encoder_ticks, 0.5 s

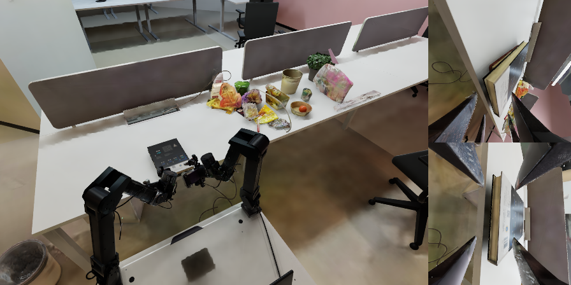R joints 27 90 16 47 -5 -77, 316 -130 44, 75 47 -47, 53 0 85, 60. L joints -58 110 47 27 -37 -117, 321 -24 48, 83 -25 -50, 51 -5 86, 60. Camera -381 94 906, 65 -35 -68, -47 -88 0
2353,3078,2227,2585,1994,1169,60,1388,3298,2582,2359,1632,714,60

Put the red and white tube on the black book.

2233,2722,2269,2119,2067,1283,60,1371,3097,2447,2288,1599,848,60
